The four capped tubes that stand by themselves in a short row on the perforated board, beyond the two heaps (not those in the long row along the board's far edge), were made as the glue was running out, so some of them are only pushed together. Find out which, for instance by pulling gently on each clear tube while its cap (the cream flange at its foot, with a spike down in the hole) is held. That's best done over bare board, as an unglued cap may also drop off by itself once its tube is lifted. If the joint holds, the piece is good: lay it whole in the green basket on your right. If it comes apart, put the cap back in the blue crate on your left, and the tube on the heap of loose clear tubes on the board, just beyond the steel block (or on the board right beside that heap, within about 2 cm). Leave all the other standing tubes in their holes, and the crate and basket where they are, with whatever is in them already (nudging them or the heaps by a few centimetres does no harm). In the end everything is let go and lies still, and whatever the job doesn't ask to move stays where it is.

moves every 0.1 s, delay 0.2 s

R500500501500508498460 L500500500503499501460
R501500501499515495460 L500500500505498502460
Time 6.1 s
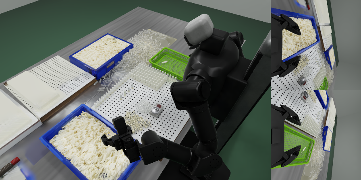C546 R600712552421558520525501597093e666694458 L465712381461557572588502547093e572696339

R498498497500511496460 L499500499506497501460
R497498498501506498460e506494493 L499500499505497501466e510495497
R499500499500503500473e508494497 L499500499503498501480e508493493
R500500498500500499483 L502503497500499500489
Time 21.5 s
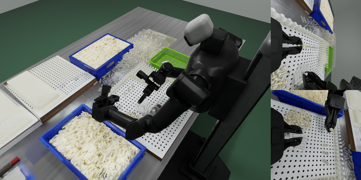C546 R508755457459591494547527584014e609705484 L466751474541550576588500452004e508695378

R502499499
hold
hold
hold
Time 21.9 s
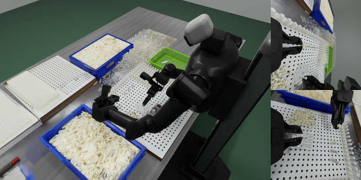C546 R512756456461592491548528583014e614707480 L466751474541550576588500452004e508695378

L498499498501499500498e501501499
L494498492501495499497e507505493
L486496480501490498498e514509486
L478496466500485497498e522512479
L471495449499480497498e528514473
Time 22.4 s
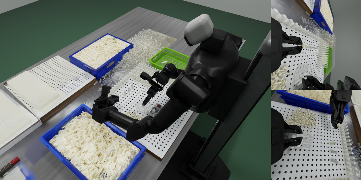C546 R512756456461592491548529583014e614707480 L465750472539549578590499456003e511696376

L466494432498477498497e533513467
L463494414496474499497e537510464
L465493401493473500498e538507463
L471491393491473501498e539503464
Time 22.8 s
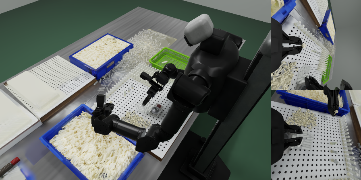C546 R512756456461592491548529583014e614707480 L453748451518550585598495482003e522701365

L478488394491475502498e536500466
L486486404491479503498e532497471
L492487424492484503498e524496478
L496490453495490502498e514497487
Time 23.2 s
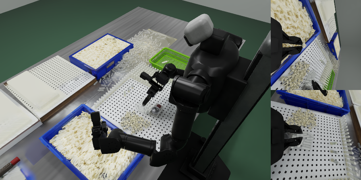C546 R512756456461592491548529583014e614707480 L442744411488560579598497518003e535703352

L498496480498496500498e505499495
L499499494
L499500498
L498500498
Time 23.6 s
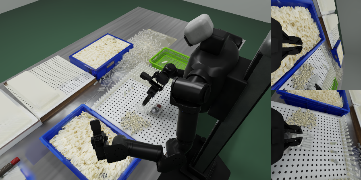C546 R512756456461592491548529583014e614707480 L441741395478564574596500529003e541702347

L498500498
L498500498
L498499499
hold
hold
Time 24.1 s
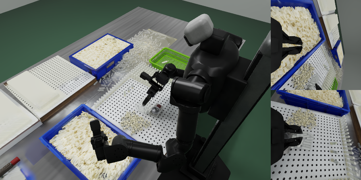C546 R512756456461592491548529583014e614707480 L441741394478564574596499529003e541702346

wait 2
L498509500e499497494
L494529496500501500498e493488479
L494545488e489481469
L498542482498499498498e490482474
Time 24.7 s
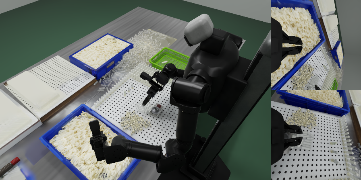C546 R512756456461592491548529583014e614707480 L439743395477563574596500529003e540700345

L502523489e496491487
L503508498
L501502501
hold
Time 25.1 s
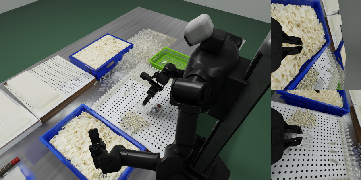C546 R512756456461592491548529583014e614707480 L437755390477564573595500530003e537695337

hold
hold
R500500500500500500517 L501499501500501500534
R500500500500500500517 L501499500500501500534
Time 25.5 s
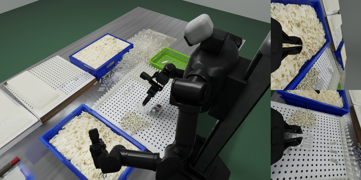C546 R512756456461592491548529583014e614707480 L437755390477564573595500530003e537695337

R500499500500500500515e501497516 L501499500500500500527
R500498500500500500507e501496521 L501499500500500500511
R500492502 L502493505
R500486499 L503486509
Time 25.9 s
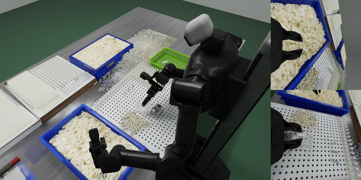C546 R512755456461592491549529582029e614707482 L437755391478564573596500529034e537695336

R499476500506500506500e503496515 L506474517502508500500
R498469501512500511500e507497517 L509465523503516500500
R500465498515499512500 L507458527504520501500
R501464496515499512500 L508455529504520501500
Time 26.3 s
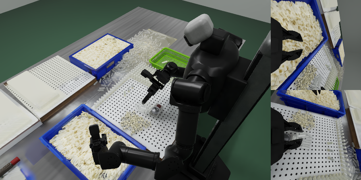C546 R511748457456590497548526584030e614706486 L440748395484563576597498522036e536694336

R502479495508499507500 L503474516502511501500
R503495495e500498506 L499491506501504501500
R502502500e499498507
hold
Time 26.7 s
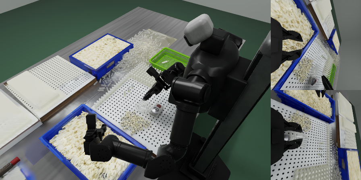C546 R511737456445583511544518588030e616706487 L443735404500559580600499501036e528691335

hold
hold
hold
hold
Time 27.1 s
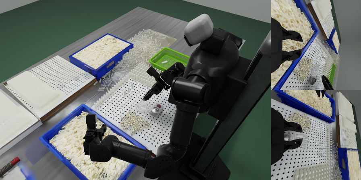C546 R511737456445583511544517588030e616705488 L443735404500559581600498501036e527691335

hold
hold
L502504506e499502504
L506515526502503498500e495509516
L513527554505508496500e489516533
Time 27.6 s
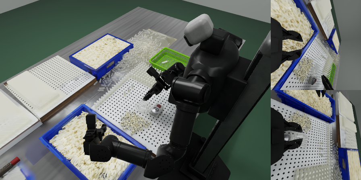C546 R512737456445583511544517588030e616705489 L443735404500559581600498501036e527691336

L521533582507513496500e483520548
L530531604507517497500e479519559
L539522616506521498500e477513566
L544511615505523500500e476506567
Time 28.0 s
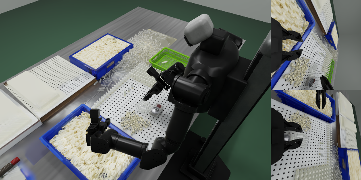C546 R512737456445583511544517588030e616705489 L449746427513554583599495488036e523696349

L544502602504522503500e479499562
L538498579502519504500e484495550
L525497548501512503500e489495532
L510498520500505501500e495497513
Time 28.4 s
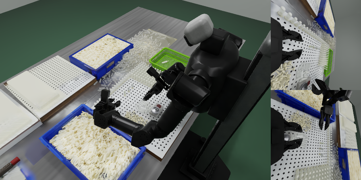C546 R512737456445583511544517588030e616705489 L466750469537550579591498459036e515699373

L502501504
hold
hold
hold
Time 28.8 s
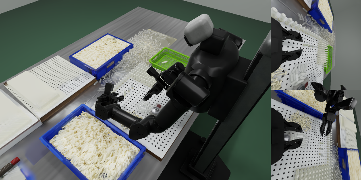C546 R512737456445583511544517588030e616705489 L471750477542550576588500452036e513698379

R496501502e499500499
R487502509502502503500e497500499
R475504518504503506500e495500498
R467507525506503508500e494500498
R462508532508502508500e492500497
R461509537509501508500e491500496
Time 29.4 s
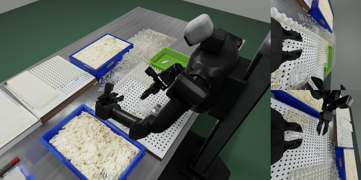C546 R505739461441579516545516588030e615705488 L471750477542550576588500452036e513698379

R462509539510501508500e491500496
R467510538511500507500e492500497
R472509534510499505500e492499497
R479509530508499503500e493499497
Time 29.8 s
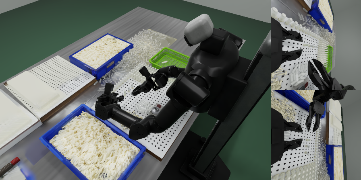C546 R489742476432568527544509589030e612705487 L471750477542550576588500452036e513698379

R485507522506499502500e494500498
R491505513504499500500e496500498
R496502505e497500499
R498500501
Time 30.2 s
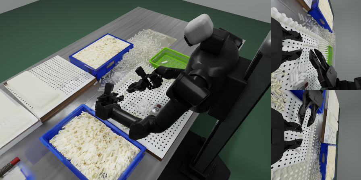C546 R482745487429562533542501591030e609705486 L471750477542550576588500452036e513698379

hold
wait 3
R496508501e498500500
R488527505e493499498
R484543507e488498496
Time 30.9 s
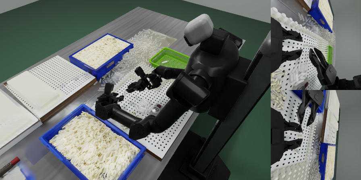C546 R480746488428562533542500591030e608705486 L471750477542550576588500452036e513698379

R489539506e490498497
R496519502e495499499
R499504500
hold
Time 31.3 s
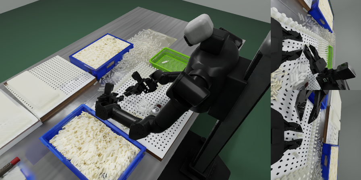C546 R476759490429562533542500591030e605704485 L471750477542550576588500452036e513698379

hold
hold
R500500499500500500477
R500500499500500500477
R500500500500500500483
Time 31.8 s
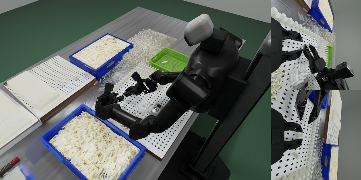C546 R476759490429562533542500591027e604704485 L471750477542550576588500452036e513698379

R500500500500500500494
R500500500500500500494
R500500500500500500494
R500489500
R500478500
R499465501
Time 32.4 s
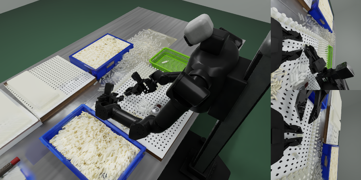C546 R476758490429563533542499591014e604704486 L471750477542550576588500452036e513698379

R499461502e496494518
R498474502e497494516
R497489502
hold
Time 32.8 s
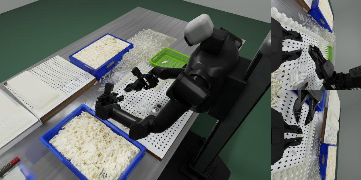C546 R476747490429562533542500591013e604703488 L471750477542550576588500452036e513698379

hold
hold
L503506510e499499507
L512519532e497497522
L522527548e497494534
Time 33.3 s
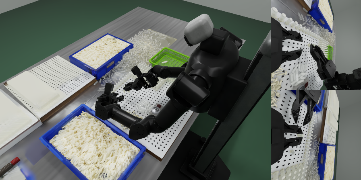C546 R476746490429562533542500591014e603702490 L471751478541550576588500452036e512697382

L523523541e497494530
L512511519e498496515
L502502504
hold
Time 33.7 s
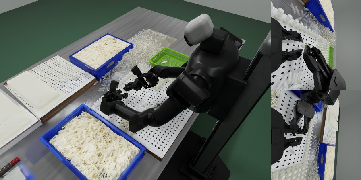C546 R476746490429562533542500591014e603702490 L477759492542550576588500452036e512696390

hold
hold
L499499500501500500464
L500499500501500500464
L500500500500500500474
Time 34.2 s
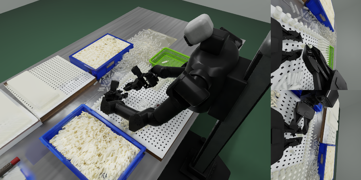C546 R476746490429562533542500591014e603702490 L478759493542550576588500452027e512696391

L500499500500500500493
hold
hold
hold
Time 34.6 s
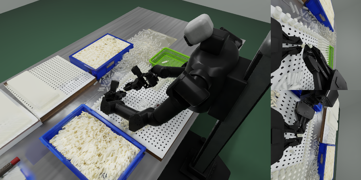C546 R475746490429562533542500591014e603702490 L478759493542550576588500452004e511696391

R501500500
R501498500
R500497500
R500496500e498496511
R500495500e498494514
R499495500 L498502499e495497495
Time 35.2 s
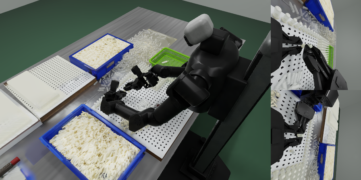C546 R476745490429562533542500591013e603702491 L478758493542550576587500451004e511696390

R498497499 L497503499e495497495
R498497498 L498504497
R499497499 L498504498
R499498498 L498504498
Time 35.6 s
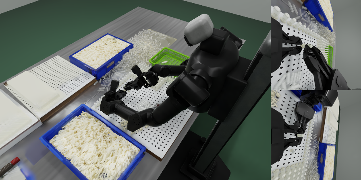C546 R476745491429562533542500591013e603701494 L478758493542549576587500451004e510695390

R499498498 L498504498
R499497499 L498504498
R498497499 L498504498
R498497498 L498503498
R499499498 L498503498499499500533
R499500499 L498503498499499500533
L499502498499500500527
R499499500 L501499500500500500511
R499485500e496494512 L497491494
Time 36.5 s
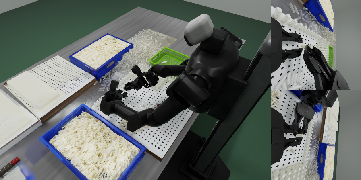C546 R476745490429562533542500591013e602701494 L477759493542550576588500452029e510695389

R499472500e493491516 L494483487
R496460502 L491478484e495499476
R497461501 L492478484e494498477
R497461503 L493480483
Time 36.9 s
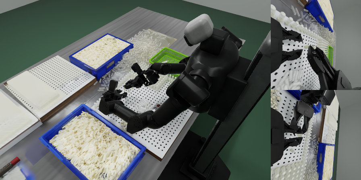C546 R476737490429563533542500591013e600699497 L475753489541549577588499453036e510696384

R497461502 L494480484
R497474502e493492510 L495487491
R497488501e497494509 L499495497
R499499502 L502499500
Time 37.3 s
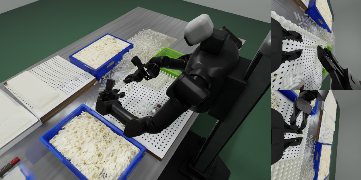C546 R476724490429562532542501591013e598697499 L472746483541550576588500452036e508695378

hold
hold
hold
hold
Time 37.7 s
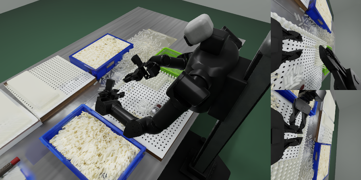C546 R476724490429562533542500591013e597696501 L472746483541550576588500452036e508695377

R501500505e502500501
R505501516499504500490e506502501
R511503532497509499490e511504501
R518505546495512499490e517506501
R526507560494515498490e522507501
R536510572493518498490e526507501
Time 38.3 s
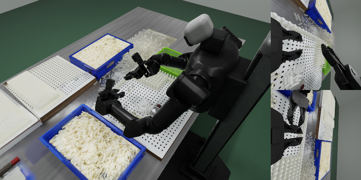C546 R479725501433564537551503586013e601697501 L472746483542550576588500452036e508695377

R545511580494521498490e530507501
R557513585494522497490e533506501
R567513585495522496490e535505500
R576511586496523496490e536504500
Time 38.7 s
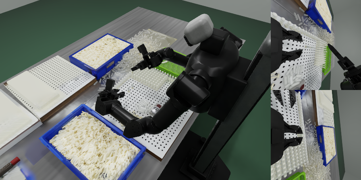C546 R494728528445569547569507572013e610699502 L472746483542550576588500452036e508695377

R582509581497523497490e537502499
R586506575499522497490e537501498
R587503566500520496490e535499498
R582500556500518496490e531497499
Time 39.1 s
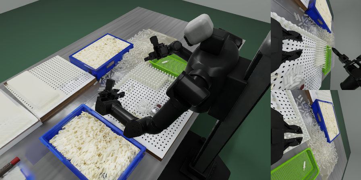C546 R525732560465574557588506546013e624700502 L472746483542550576588500452036e508695377

R574496547501516497490e528497499
R563494536501513497490e523497498
R548495524501509498490e517497498
R528496514501505499490e511498498
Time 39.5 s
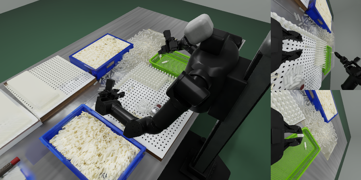C546 R559732583485575564598501522013e636699501 L472746483542550576588500452036e508695377

R511499505e505499499
R502499501
hold
hold
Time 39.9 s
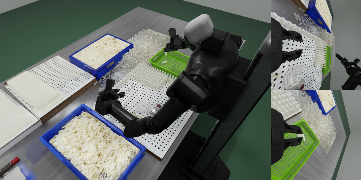C546 R566731586488575566598500518013e640698501 L472746483542550576588500452036e508695377

hold
R506507499498501499490e503500499
R521527497491502497490e507497501
R542550494483504494490e513494504
R561564490476506492490e517491506
R572565484472508493490e519489508
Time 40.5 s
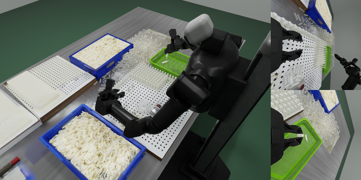C546 R570738585490580559599499517013e641698502 L472746483542550576588500452036e508695377

R576556480472511495490e521487508
R572543478474512498490e520487508
R561531479477512500490e517488507
R547519484483510501490e513490506
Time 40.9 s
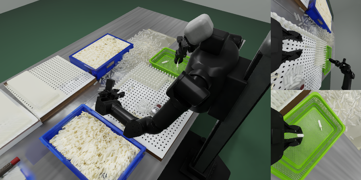C546 R597761577500597525600498507013e649693504 L472746483542550576588500452036e508695377

R529509490490506501490e508493504
R513504496496503500490e503497502
R504501499
hold
